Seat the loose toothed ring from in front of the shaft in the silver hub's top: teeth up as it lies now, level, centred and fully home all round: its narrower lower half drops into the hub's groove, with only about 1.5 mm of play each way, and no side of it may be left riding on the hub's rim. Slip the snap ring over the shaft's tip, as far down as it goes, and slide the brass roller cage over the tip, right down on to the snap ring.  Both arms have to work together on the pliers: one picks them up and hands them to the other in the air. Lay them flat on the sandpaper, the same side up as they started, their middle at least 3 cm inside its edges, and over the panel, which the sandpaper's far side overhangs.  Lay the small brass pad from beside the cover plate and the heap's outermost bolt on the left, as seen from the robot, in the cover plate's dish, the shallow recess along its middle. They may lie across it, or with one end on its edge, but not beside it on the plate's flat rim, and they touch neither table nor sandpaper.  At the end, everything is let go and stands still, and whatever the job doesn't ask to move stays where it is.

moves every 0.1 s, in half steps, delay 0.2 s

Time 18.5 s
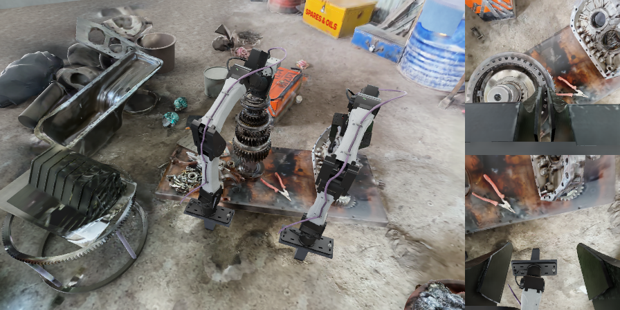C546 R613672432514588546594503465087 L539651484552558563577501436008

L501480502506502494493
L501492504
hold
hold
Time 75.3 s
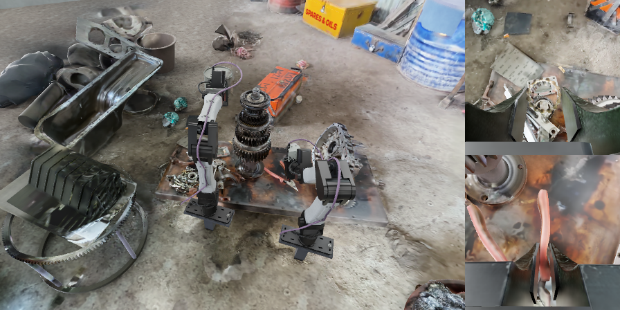C546 R570733452476556580596500528013 L486674514497551586600502502045

R489380447497480503490 L574346441510538497490
R490394468506484505490 L561376455511530496490
R489398459501482504490 L566398456507532496490
R489408445495480504490 L575420451499534498490
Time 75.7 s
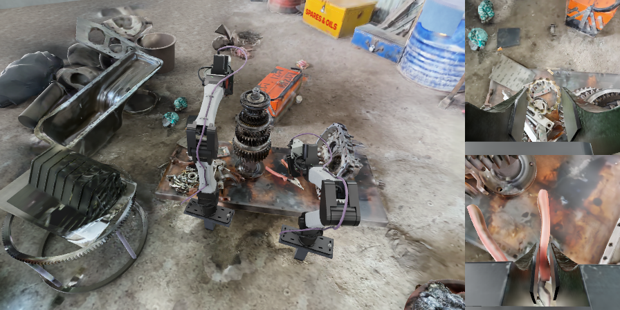C546 R570719447471557577594500534013 L494653508509545589599502489045

R490384436497478503490 L593396443501538497490
R488372443504478505490 L598398437505538496490
R484388444504478505490 L591420435505536496490
R482414445497480505490 L577452440499530498490
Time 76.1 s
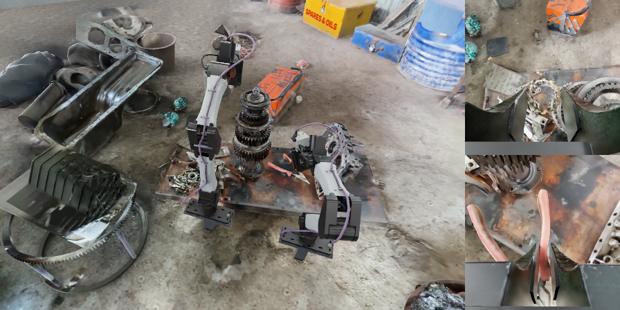C546 R571702440466558574591501541013 L508639503524545586596502473045

R482442455497484505490 L558472457497524499490
R483442461500486506490 L552484465497520499490
R485444467504486505490 L544492467497518499490
R487440473506488505490 L547488468501518497490
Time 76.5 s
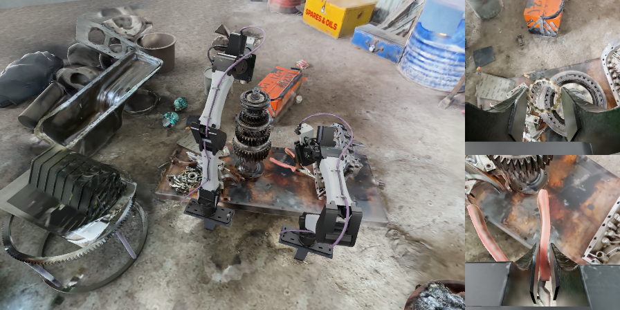C546 R571695434462560570589503546013 L517637498531549581593502463045

R486442477508488504490 L542480474505514494490
R487450479508490504490 L536476480506512494490
R488458483506490505490 L529474485508510493490
R487460485506492506490 L525474488508508493490
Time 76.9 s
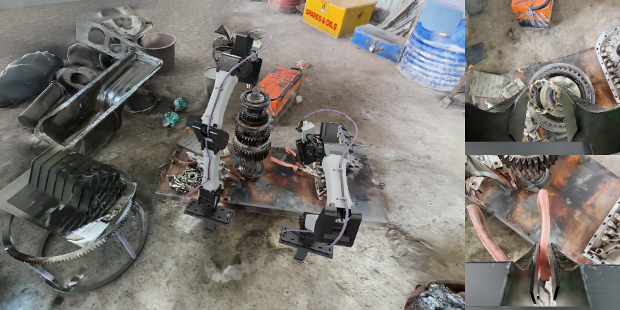C546 R571689432460561569588503548013 L523639495536552577590502457045

R488460487508492506490 L525472488508508493490
R488462489508492506490 L525474488508508493490
R488460489508492504490 L524474488506508494490
R489464491508492504490 L516472491508506493490
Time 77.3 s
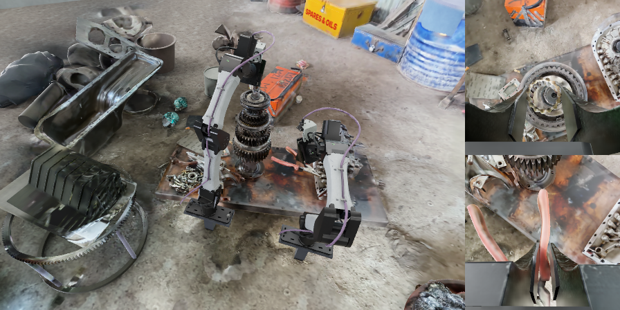C546 R571687430459561568587503549013 L526640494538553576589502454045

R488470495508492506490 L512470492508504491490
R489478497506494506490 L508470491510504491490
R489480497506494506490 L508470491510504491490
R489480499506494505490 L508470491510504491490
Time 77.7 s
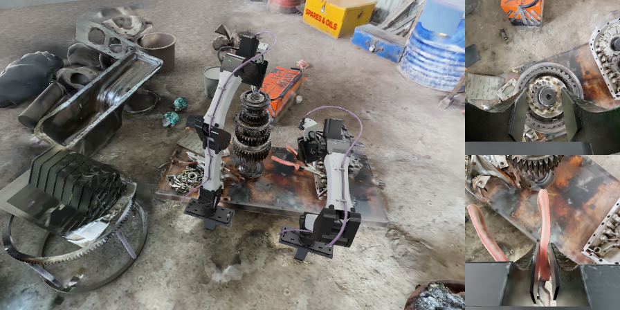C546 R571685429458560568586503550013 L527640494538554575589502453045

R489478499506496505490 L508464491512504490490
R491480499508496504490 L506462492512502490490
R494486500505498503490 L504462492512502490490
R496492499 L502466493510502493490
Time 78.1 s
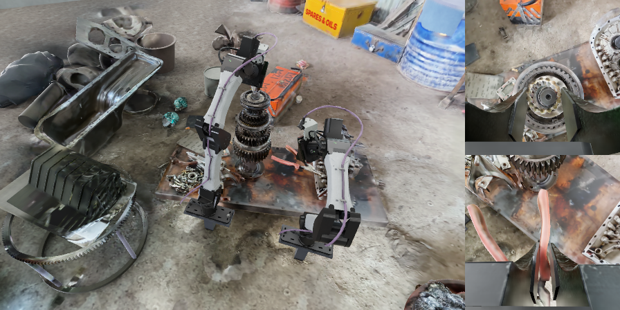C546 R570683429457559568585503552013 L527641494538554575588502453045

R498492501 L501470496508500493490
R500494500 L501480497506500494490
R500494500 L502488499
hold
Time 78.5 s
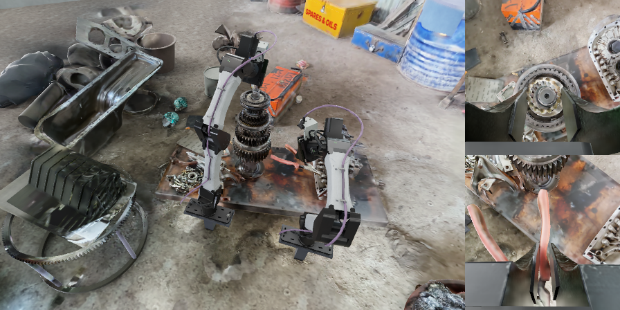C546 R569683429456558568585504552013 L527637493540550577588502453045

L503510503
L503514503
L503514503
L504514505
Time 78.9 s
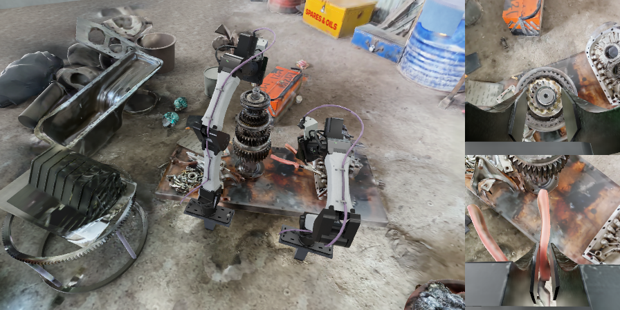C546 R569683429456558569585503552013 L527635492541547578588501453045

L503512503
L501508504
L503508503
L503508503
L501508504
L501508504
L501504502
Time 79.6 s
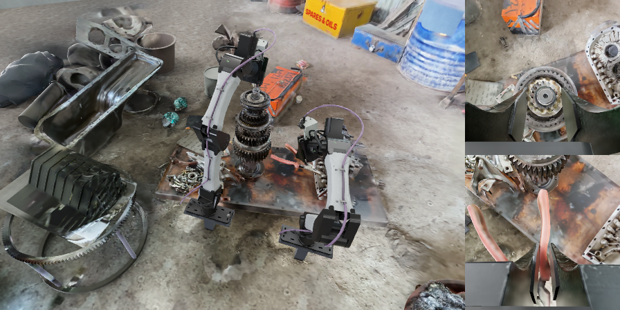C546 R569682429456558569585503552013 L527636492541548577588501453045

hold
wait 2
L500508500498500501490
L502516499
L499524498497500503490
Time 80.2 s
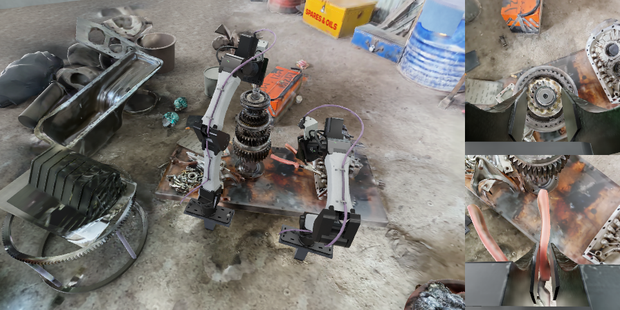C546 R569682429456558569585503552013 L528637493541549577588501453045

L497514490
L494496487507500496490
L493492490509500495490
L493496492509500495490
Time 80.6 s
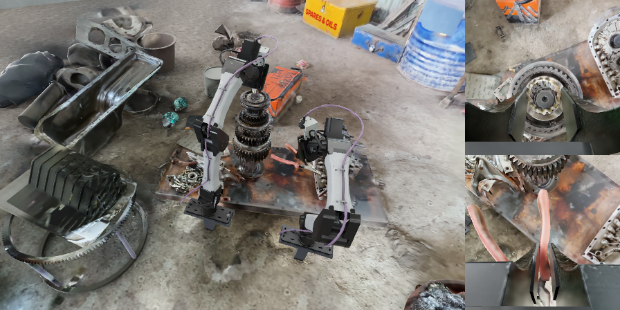C546 R569682429456558569585503552013 L528646493539555574588501453045

L494496494509500495490
L494496495509500495490
L494490495510498497490
L494494495506498498490
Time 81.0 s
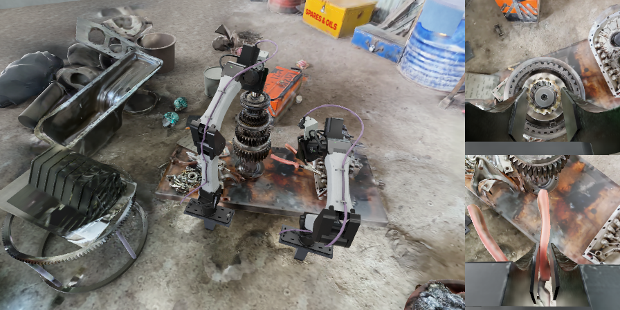C546 R569682429456558569585503552013 L528648493540554574588500452045

L495500497
L495506497
L495512497
L495512497
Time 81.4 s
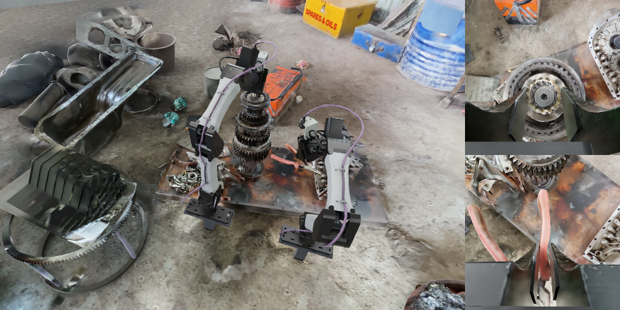C546 R569682429456558569585503552013 L528648493541552575588500452045

L495512497
L495508497
L495508497
L495506497
